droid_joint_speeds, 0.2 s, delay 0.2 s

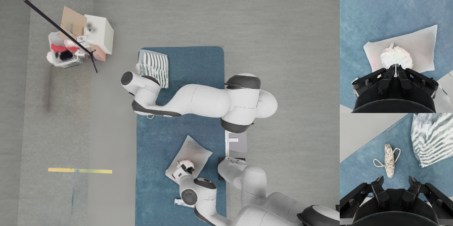R joints 38 29 -46 -104 27 108 -38, 573 -254 172, -24 12 -96, -44 -90 0, 75. L joints -5 -18 2 -164 1 143 -4, 335 231 129, -6 0 -100, -70 -71 4, 3. Camera 449 -99 1078, 0 -7 -100, -100 -3 0

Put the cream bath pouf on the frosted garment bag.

[-0.01, 0.07, 0.05, 0.04, 0.06, 0.05, 0.05, 0.12, 0.00, 0.00, 0.00, 0.00, 0.00, 0.00, -0.01, 1.00]
